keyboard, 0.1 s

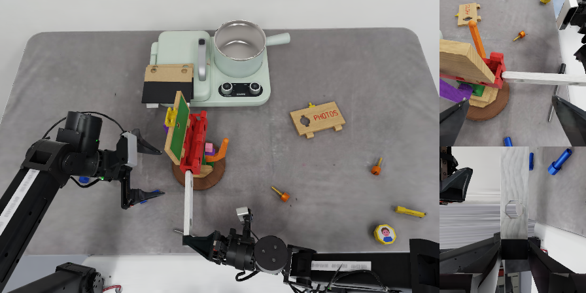R -59 728 101, -95 18 24, 18 98 -1, 28. L -136 672 245, 76 64 10, 13 0 -99, 91. Camera 873, 0 91 42, 100 0 0

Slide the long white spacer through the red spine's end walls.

R> x4
